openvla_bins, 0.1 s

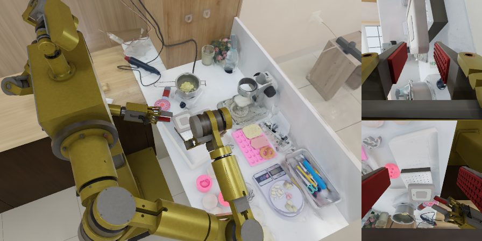R 79 87 1083, -12 27 96, -93 32 -20, 82. L -58 -16 1271, 95 12 27, -29 52 80, 36. Camera 1178, 0 -54 -84

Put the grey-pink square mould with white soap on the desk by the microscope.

128 128 128 128 128 128 254 132 129 129 128 128 128 116
